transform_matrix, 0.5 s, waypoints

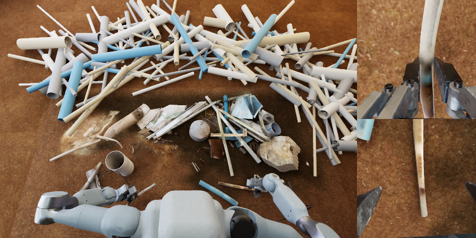R 174 -508 161, 1 0 -100, 99 -17 1, 100. L 131 314 95, 4 -40 -92, -84 -51 19, 17. Camera 77 30 1567, 41 -1 -91, -1 -100 1
right matrix: 0.171 0.985 0.005 0.174 0.985 -0.171 0.000 -0.508 0.000 0.005 -1.000 0.161; gripper: 0.100
left matrix: 0.542 -0.840 0.041 0.131 -0.761 -0.510 -0.400 0.314 0.357 0.186 -0.916 0.095; gripper: 0.017

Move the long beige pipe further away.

right matrix: 0.172 0.985 0.006 0.174 0.985 -0.172 0.000 -0.508 0.001 0.006 -1.000 0.161; gripper: 0.101
left matrix: 0.531 -0.847 0.007 0.096 -0.778 -0.491 -0.392 0.373 0.336 0.203 -0.920 0.102; gripper: 0.000
